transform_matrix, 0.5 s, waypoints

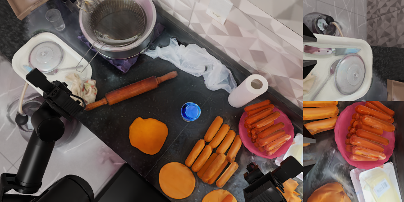R 427 -155 139, 43 -4 -90, -18 -98 -4, 28. L 179 613 128, -1 71 -70, 100 1 0, 31. Camera 204 134 1026, 20 16 -97, 64 -77 0
right matrix: 0.882 -0.180 0.435 0.427 -0.180 -0.983 -0.042 -0.155 0.435 -0.041 -0.900 0.139; gripper: 0.028
left matrix: -0.009 1.000 -0.011 0.179 0.703 0.014 0.711 0.613 0.711 -0.001 -0.703 0.128; gripper: 0.031

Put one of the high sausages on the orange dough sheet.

right matrix: 0.817 -0.436 0.376 0.619 -0.362 -0.897 -0.253 -0.136 0.448 0.071 -0.891 0.147
left matrix: -0.009 1.000 -0.011 0.179 0.703 0.014 0.711 0.613 0.711 -0.002 -0.703 0.128
